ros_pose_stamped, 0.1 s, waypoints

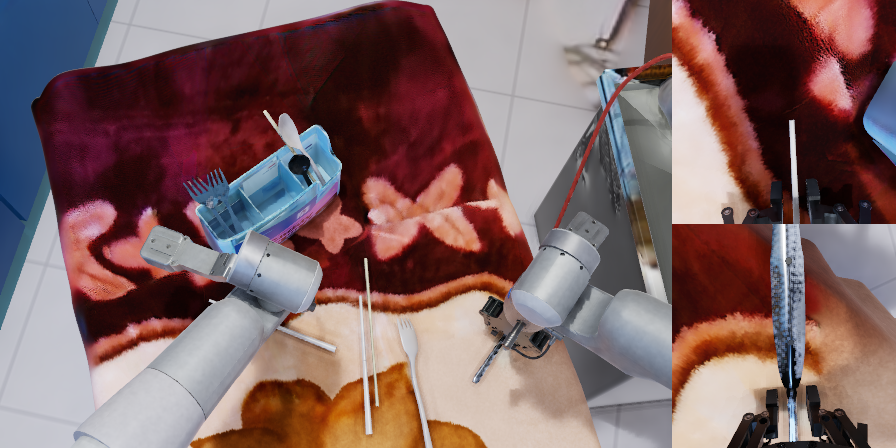R 379 -200 21, 1 -2 -100, -72 -69 0, 21. L 467 128 22, 12 21 -97, 85 -52 0, 17. Camera 177 63 1097, 34 -6 -94, -18 -98 0
right_pose: {position: {x: 0.3794, y: -0.1999, z: 0.0212}, orientation: {x: 0.919, y: -0.394, z: 0.009, w: 0.004}}
right_gripper: {position: 0.0209}
left_pose: {position: {x: 0.4671, y: 0.1277, z: 0.0222}, orientation: {x: -0.867, y: -0.484, z: -0.104, w: 0.060}}
left_gripper: {position: 0.0171}

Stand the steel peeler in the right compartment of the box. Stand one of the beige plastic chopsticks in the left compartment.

right_pose: {position: {x: 0.3782, y: -0.1977, z: 0.0155}, orientation: {x: 0.916, y: -0.400, z: 0.006, w: 0.004}}
right_gripper: {position: 0.0137}
left_pose: {position: {x: 0.4669, y: 0.1280, z: 0.0164}, orientation: {x: -0.867, y: -0.483, z: -0.105, w: 0.061}}
left_gripper: {position: 0.0104}
